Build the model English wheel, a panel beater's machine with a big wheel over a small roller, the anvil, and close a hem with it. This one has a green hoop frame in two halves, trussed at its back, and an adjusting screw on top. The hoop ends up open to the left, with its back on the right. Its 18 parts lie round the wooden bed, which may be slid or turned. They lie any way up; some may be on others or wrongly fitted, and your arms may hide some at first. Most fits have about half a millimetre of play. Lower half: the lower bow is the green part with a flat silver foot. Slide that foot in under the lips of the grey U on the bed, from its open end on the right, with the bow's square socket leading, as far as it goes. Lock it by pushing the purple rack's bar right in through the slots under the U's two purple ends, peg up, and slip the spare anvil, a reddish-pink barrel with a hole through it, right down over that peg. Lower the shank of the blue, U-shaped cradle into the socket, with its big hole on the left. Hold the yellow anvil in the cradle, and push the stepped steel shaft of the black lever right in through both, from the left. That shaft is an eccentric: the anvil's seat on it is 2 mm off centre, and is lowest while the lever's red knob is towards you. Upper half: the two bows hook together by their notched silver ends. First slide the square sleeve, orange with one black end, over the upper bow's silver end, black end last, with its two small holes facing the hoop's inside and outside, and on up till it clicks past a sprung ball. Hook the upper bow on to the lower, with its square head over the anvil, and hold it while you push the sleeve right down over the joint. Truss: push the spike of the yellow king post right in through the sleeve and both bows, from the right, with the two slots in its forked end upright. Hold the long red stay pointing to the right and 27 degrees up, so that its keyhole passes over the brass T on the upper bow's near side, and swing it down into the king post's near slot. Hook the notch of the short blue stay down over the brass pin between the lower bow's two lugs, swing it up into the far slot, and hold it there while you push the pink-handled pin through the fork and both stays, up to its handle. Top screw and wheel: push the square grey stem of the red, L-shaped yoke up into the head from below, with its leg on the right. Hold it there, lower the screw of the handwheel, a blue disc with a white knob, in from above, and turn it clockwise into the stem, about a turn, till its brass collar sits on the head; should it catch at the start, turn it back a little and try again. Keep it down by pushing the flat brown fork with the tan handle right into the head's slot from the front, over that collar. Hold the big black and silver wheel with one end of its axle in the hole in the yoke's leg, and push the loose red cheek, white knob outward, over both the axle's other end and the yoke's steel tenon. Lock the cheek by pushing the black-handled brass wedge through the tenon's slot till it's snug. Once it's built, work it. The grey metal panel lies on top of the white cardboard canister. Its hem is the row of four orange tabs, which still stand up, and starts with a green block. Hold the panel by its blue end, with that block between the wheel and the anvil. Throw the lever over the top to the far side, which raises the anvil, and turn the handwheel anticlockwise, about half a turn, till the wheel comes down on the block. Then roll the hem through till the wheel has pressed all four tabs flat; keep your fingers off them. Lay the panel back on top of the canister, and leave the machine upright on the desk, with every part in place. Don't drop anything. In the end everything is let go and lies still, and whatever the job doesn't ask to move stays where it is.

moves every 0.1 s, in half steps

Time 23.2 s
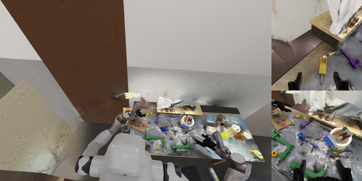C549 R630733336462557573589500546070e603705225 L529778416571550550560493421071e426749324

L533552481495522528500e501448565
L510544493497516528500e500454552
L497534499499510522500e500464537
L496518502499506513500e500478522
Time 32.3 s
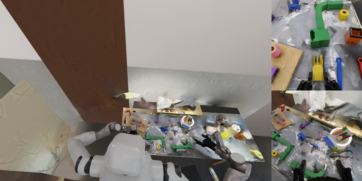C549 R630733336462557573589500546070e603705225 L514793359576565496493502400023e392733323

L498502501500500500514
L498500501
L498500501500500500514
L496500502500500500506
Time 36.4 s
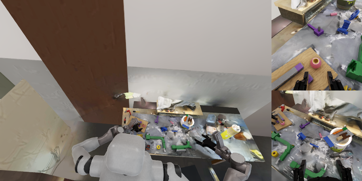C549 R630733336462557573589500546070e603705225 L521784379576551540547500412042e399745314

L510510509499492498500
L512508508498492496500
L508508508501494497500
L504506500
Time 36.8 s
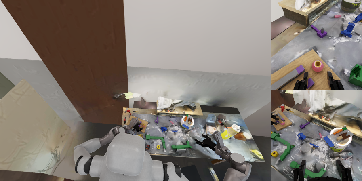C549 R630733336462557573589500546070e603705225 L522785381575550543550500414042e402747313

L502506499
L501504497
L501504497
L501504497
L501504497
L501504497
L501504497
hold
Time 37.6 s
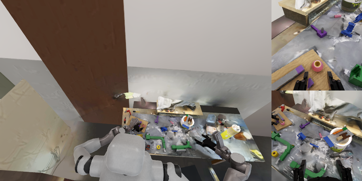C549 R630733336462557573589500546070e603705225 L522785381575550544551500414042e402748313

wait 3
L509506505
L517512510498498501500
L523512512
L522512515
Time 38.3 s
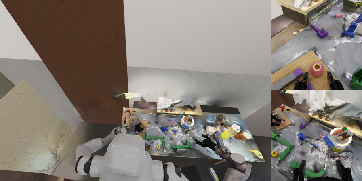C549 R630733336462557573589500546070e603705225 L526788383574551544551499414042e405749314

L519512514
L518508512
L512504508
L508502508
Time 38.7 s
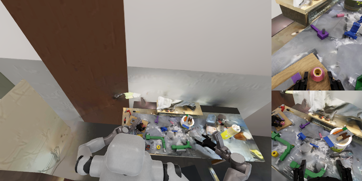C549 R630733336462557573589500546070e603705225 L528790384574551544552499414042e409750316

L504500505
L503498501
L503498501500502500489
L501498502500502500489
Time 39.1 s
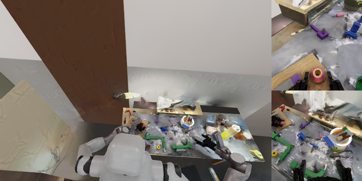C549 R630733336462557573589500546070e603705225 L529790385574551543551499414036e409750316

L501496502500500500479
L501496502500500500484
L501498502500500500487
L500498500500500500487
L500496500500500500487
L501492502
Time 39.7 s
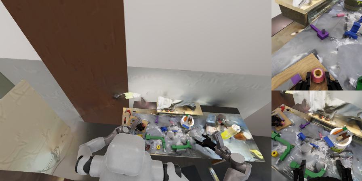C549 R630733336462557573589500546070e603705225 L529790385574551543551499414031e409750316

L501490502
L501472502
L500454504
L501444506
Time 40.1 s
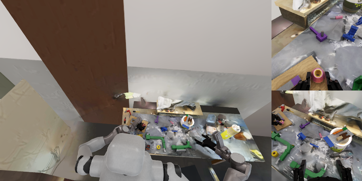C549 R630733336462557573589500546070e603705225 L529785384574552543551498414031e409749317

L498446505
L500448504
L500448504
L500448504
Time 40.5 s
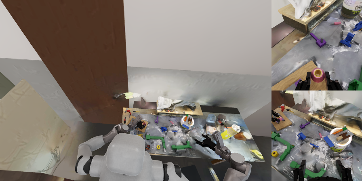C549 R630733336462557573589500546070e603705225 L529777384574552543551498414031e409748318

L500446504
L501464506
L501480506
L499492503
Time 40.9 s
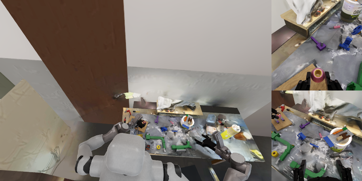C549 R630733336462557573589500546070e603705225 L529772384574551543551499414031e410748319

L499492503
L501492502
L501494502
L499494503
L499494503
L501494502
L501494502
L499494503
L499494503
L501494502
L501494502
L499494503
L499494503
L501494502
L501494502
L499494503
L499494503
L501494502
L501494502
L499494503
L499494503
L501494502
L525502507502502499490
L548510510502506499490
L562520513500510500490
L564526518500510500490
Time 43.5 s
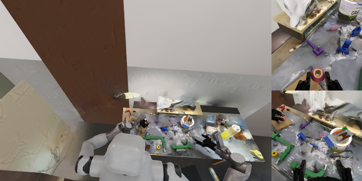C549 R630733336462557573589500546070e603705225 L538775386576551540547499412031e416748323

L550520516502508499490
L541524515502508499490
L537528515502508499490
L532528515500506500490
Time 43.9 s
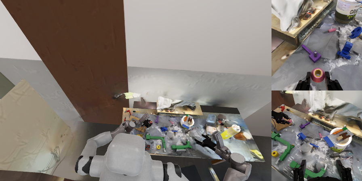C549 R630733336462557573589500546070e603705225 L547781389579550536542499409031e423747327

L526522511500504500490
L514508507
L509510505500504500490
L509512505
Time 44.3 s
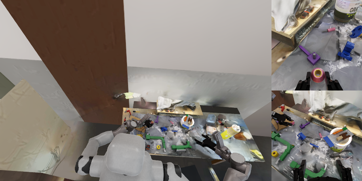C549 R630733336462557573589500546070e603705225 L550784390580550534540499408031e426747328

L506514504
L507512501
L507512501502504499490
L505512502
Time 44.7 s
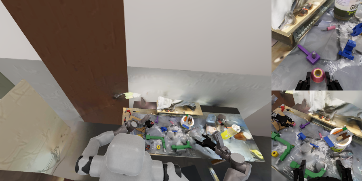C549 R630733336462557573589500546070e603705225 L551788390580550533539499408031e428747328

L504512505
L505506502
hold
hold
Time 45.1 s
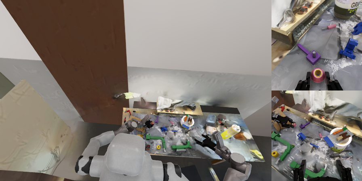C549 R630733336462557573589500546070e603705225 L552789391580550533539500408031e428747328

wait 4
L501504502
L501510502
L500514500498502501490
L501516497
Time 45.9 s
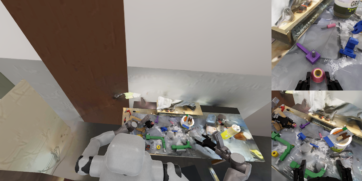C549 R630733336462557573589500546070e603705225 L552791391580550532538499407031e429747328

L500514500
L500512500
L499510498
L499508498
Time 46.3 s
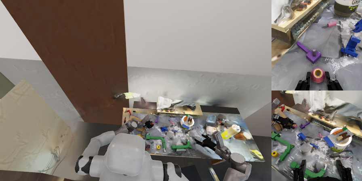C549 R630733336462557573589500546070e603705225 L552792391580550532538499407031e429747328

L499508498
L499508498
L500506496
L500504496
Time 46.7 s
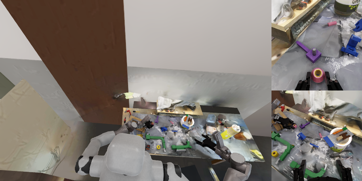C549 R630733336462557573589500546070e603705225 L552793391580550532538499407031e430747328

L501502497
L499502498
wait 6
L500500500500500500514
hold
L500498500500500500514
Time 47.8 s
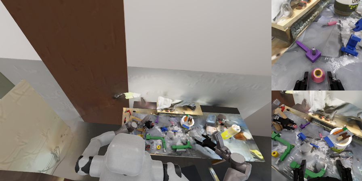C549 R630733336462557573589500546070e603705225 L552793391580550532538499407043e430747328

L500498500500500500506
hold
L498500501
L490494498
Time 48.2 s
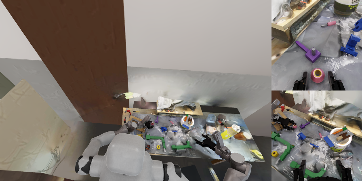C549 R630733336462557573589500546070e603705225 L552793391581550532537499407047e429747328

L485490496
L481486495
L480484493
L480484493
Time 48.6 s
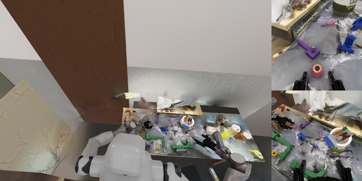C549 R630733336462557573589500546070e603705225 L548790389581550532537499407047e425747327

L480484493
L486490497
L494496501
hold
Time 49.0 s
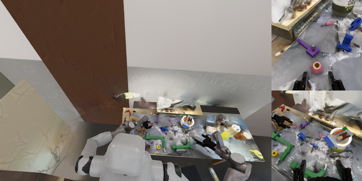C549 R630733336462557573589500546070e604705225 L546789388581550532537499407047e422747327

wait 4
R505510507499500494500
R509520511497498488500
R506524515497496488500
R506522515497498488500
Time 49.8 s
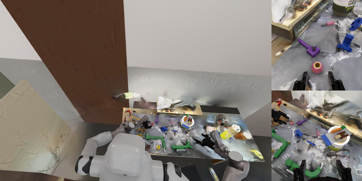C549 R631737338466560572588493547070e605705226 L546789388581550532538499407047e422747327

R508524514496498486500
R504524516497496482500
R503526516496496480500
R500524515497494484500
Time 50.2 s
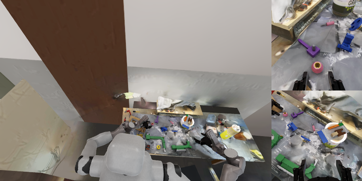C549 R633741341473566570586483549070e606704227 L546789388581550532538499407047e422747327

R499522518497492482495
R500522520496492476495e505512511
R495518519499492477500e504516509
R493512525501490478500
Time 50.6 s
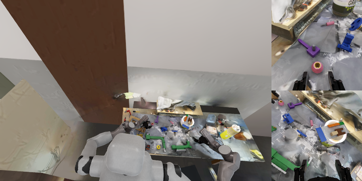C549 R634746345481571568579470553066e607705229 L546789388581550532538499407047e422747327

R493512525499488472500
R491510519500490478500
R486508519500488480500e503510507
R490510522501486476500e505514511
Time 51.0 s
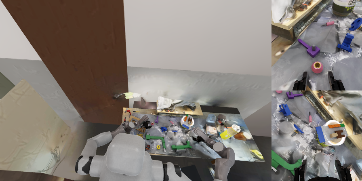C549 R633748349488574566568457559066e608705231 L546789388581550532538499407047e422747327

R486502523503488481500
R486500523503488481494
R487502525501486478494
R485504522500486480500
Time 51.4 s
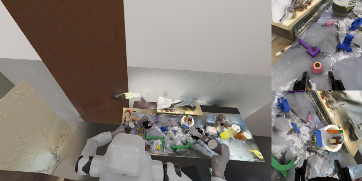C549 R631748354494574567555447564061e609706233 L546789388581550532538499407047e422747327

R483502520501486482500e505508511
R482502523502484480500e505510511
R481498526503484481500
R482498523503484481500
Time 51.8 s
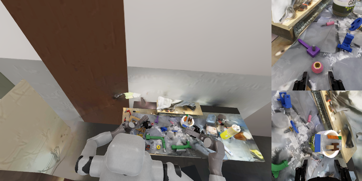C549 R628748358497574568540439568061e611706235 L546789388581550532538499407047e422747327

R480498524503484481500
R479502522501484482500
R476502521501482482495
R476502521502482484495
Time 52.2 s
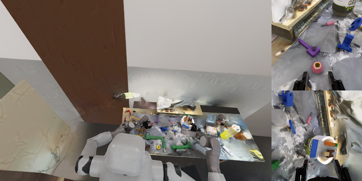C549 R624748363499573569523433571058e612705237 L546789388581550532538499407047e422747327

R476502521502482484500
R486502513502488490500e504506509
R483504512501488491500e504508509
R481502517501486487500
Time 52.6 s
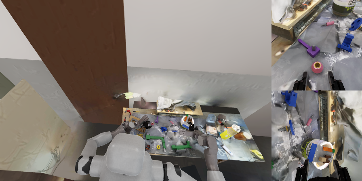C549 R621749366499572569510431572057e613705239 L546789388581550532538499407047e422747327

R474500522502482484500
R482500514502486490500
R483504512501486491500
R480506515501484487500
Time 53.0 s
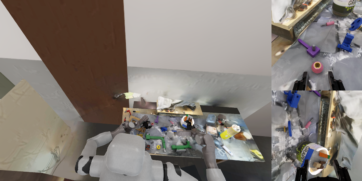C549 R617748369498571570496430571057e615704242 L546789388581550532538499407047e422747327

R477506516501482487500
R482506510501488491500
R482506510501486491494
R477508512499480487494
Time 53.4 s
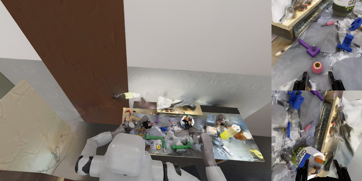C549 R613749372495571571482430569054e616702244 L546789388580550532538499407047e422747327

R476510515501480487500
R477512512501480487500
R476514510498478486500
R476512510499480487500
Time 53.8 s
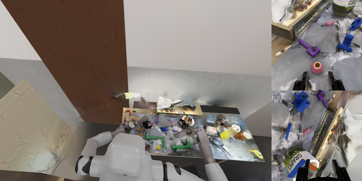C549 R609751374492571570464432564052e618701248 L546789388581550532538499407047e422747327

R478516509497478488500
R476520506496476486500
R483518505497480488500e505502517
R481520502495478489495
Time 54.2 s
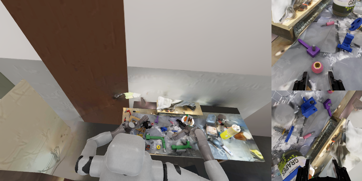C549 R604755375487574566448438559051e620700251 L546789388581550532538499407047e422747327

R483518505497476488495
R486516504498480490500
R488522498495480489500
R488526497495476487500
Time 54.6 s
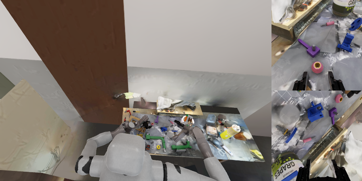C549 R601758376483576563434444550048e621698255 L546789388581550532538499407047e422747327

R490524496493480490500
R495524493492482491500
R496528491492478491500
R496528491493480490500
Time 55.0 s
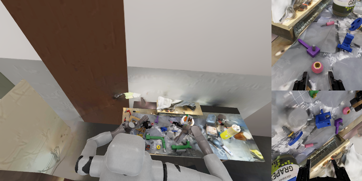C549 R599763374480580556423452542048e622697259 L546789388580550532538499407047e422747327

R502528488492482491494
R503526486490480491494
R507528486491480489500
R503518492495488493500
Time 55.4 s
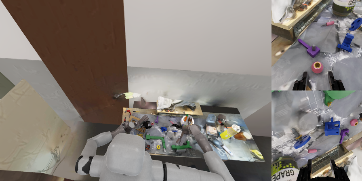C549 R600768372478585548415459533043e623695263 L546789388580550532538499407047e422747327

R507518491494490496500
R512522486491486493500
R513526484490484491500
R510522487492486492500
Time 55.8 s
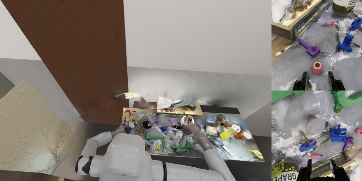C549 R602772369478588541410465526043e623694266 L546789388580550532538499407047e422747327

R513520484491488493500
R516520482491488493500
R519520483491488493500
R519522483489490494500
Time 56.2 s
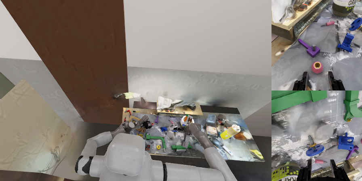C549 R605776366479592533406471520043e623693268 L546789388580550532538499407047e422747327

R514516487491492495500
R514514487493492494500
R517514484491492493500
R521516482491492493500
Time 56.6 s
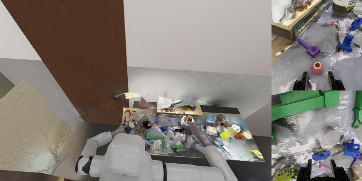C549 R608778363481594527404476516043e623692271 L546789388580550532538499407047e422747327

R522516484491490493500
R523516482491490493500
R514510487494494496500
R514508487494496496500
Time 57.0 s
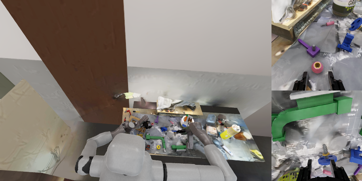C549 R612781360483596521402481511043e623692273 L546789388580550532538499407047e422747327

R520510485491494495500
R523510484489494494500
R524510481491494493500
R523510482491492493500
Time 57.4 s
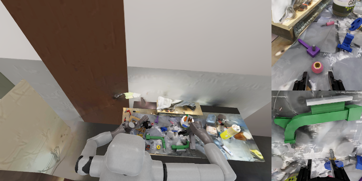C549 R616782357487598514401486507043e623691275 L546789388580550532538499407047e422747327

R523510482491494495500
R522508484491494495500
R524508481491496493500
R525500487492496492500
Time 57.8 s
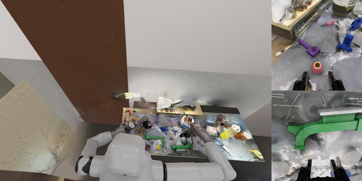C549 R621784353490599506401490504043e623690277 L546789388580550532538499407047e422747327

R524496490493496494500
R522498491494496496500
R519500490496496495500
R518500490496496495500
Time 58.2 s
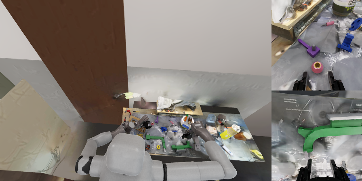C549 R625785350493600502400493501043e623687278 L546789388580550532538499407047e422747327

R516500491494496496500
R511500495
R508500494497500497500
R509498492497500497500
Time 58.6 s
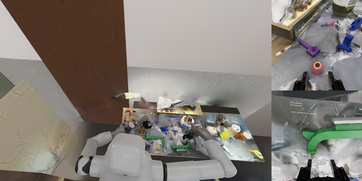C549 R627785349495600499400495500043e623685280 L546789388580550532538499407047e422747327

R512498493497498497500
R510498493
R508498494497498497500e497474512
R508498492e494468516
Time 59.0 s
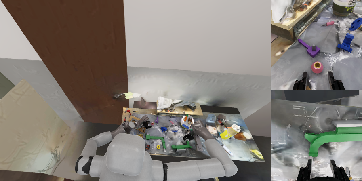C549 R628785347496600496400496499043e622683281 L546789388580550532538499407047e422747327

R515494494
R511496495498500496500
R509498496e494476516
R507500495497498497500e492468521
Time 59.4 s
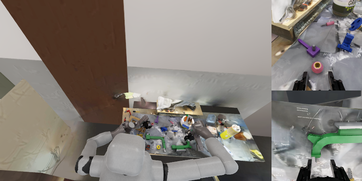C549 R630785346498600495400498498043e622678283 L546789388580550532538499407047e422747327

R514496492496498495500
R508496494497498497500
R509500492e494480516
R508500494497500499500e493476518
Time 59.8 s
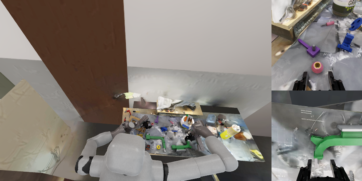C549 R631784345500600493400499497043e621675285 L546789388580550532538499407047e422747327

R508498494
R504498498
hold
hold
